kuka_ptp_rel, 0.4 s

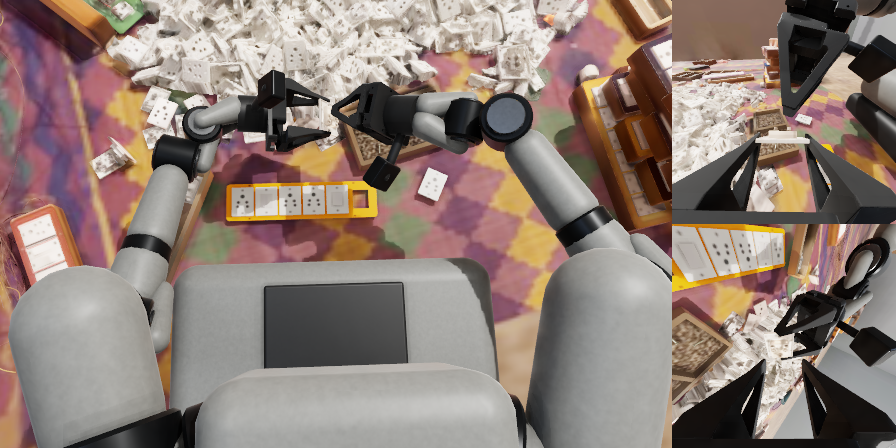R joints -3 42 -24 -112 -77 -45 -21, 418 -29 187, 30 73 -62, 2 64 77, 43. L joints 2 19 -13 -80 6 -18 -78, 427 8 157, 0 -98 -17, -100 0 0, 53. Camera 86 21 939, 21 -4 -98, -3 -100 3

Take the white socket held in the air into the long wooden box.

R: PTP_REL {A1 10.64, A2 10.58, A3 3.98, A4 -14.62, A5 18.21, A6 23.07, A7 -19.20}
R: GRIP(53.9)
L: PTP_REL {A1 1.93, A2 17.35, A3 0.51, A4 -16.59, A5 -4.57, A6 7.44, A7 3.08}
L: GRIP(11.9)
